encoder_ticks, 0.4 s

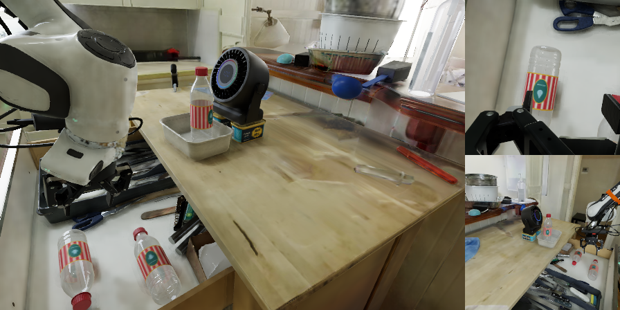R joints -5 -2 -29 -153 17 131 51, 305 -140 -42, -12 37 -92, 98 -10 -17, 74. Camera 192 -631 312, 65 59 -47, 69 -72 4
1992,2020,1724,313,2245,3535,2633,74

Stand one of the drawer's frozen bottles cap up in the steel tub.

1946,2099,1684,313,2375,3542,2478,74
